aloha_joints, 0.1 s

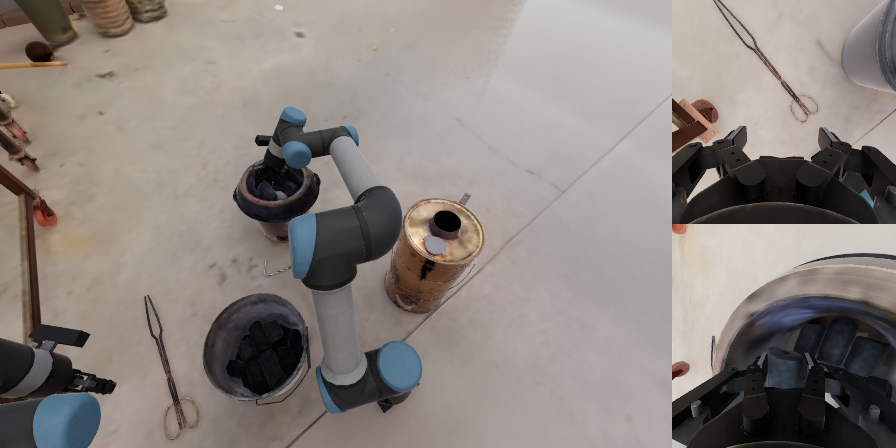R joints -198 -61 74 -100 -61 -20, 724 -275 244, 12 47 -87, 5 -88 -47, 40. L joints -205 -117 115 -88 -91 17, 327 299 320, 0 -1 -100, -66 -75 1, 85. Camera -28 -92 1035, 48 -32 -82, -55 -84 0
[-3.577, -2.043, 2.012, -1.544, -1.582, 0.291, 1.00, -3.459, -1.065, 1.288, -1.753, -1.062, -0.345, 0.47]

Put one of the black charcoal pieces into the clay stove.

[-3.577, -2.043, 2.012, -1.544, -1.582, 0.291, 1.00, -3.451, -1.043, 1.322, -1.807, -1.062, -0.340, 0.00]
